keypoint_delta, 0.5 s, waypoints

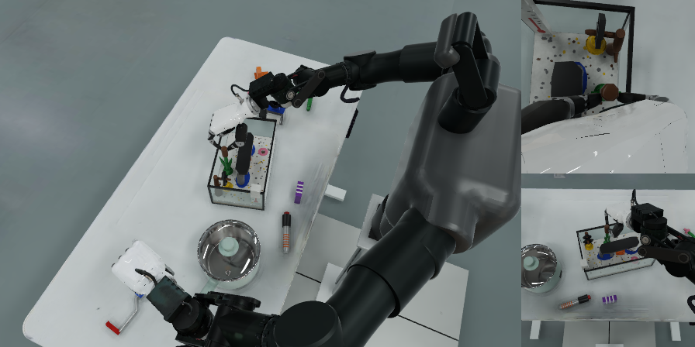R -101 866 592, -12 89 -44, -99 -8 9, 16, tips -30 105 191, -31 157 203, -32 117 142, -51 122 141, -69 129 139. L -240 801 258, -10 90 42, -76 -34 55, 45, tips 11 91 200, 12 165 210, 20 115 147, 38 118 146, 56 125 146. Camera 1002, 0 86 51, 100 0 0

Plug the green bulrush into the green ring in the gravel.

R501506500483499501515502498t500500500i500500500 L500500500497499503504502498t500501500i500499500
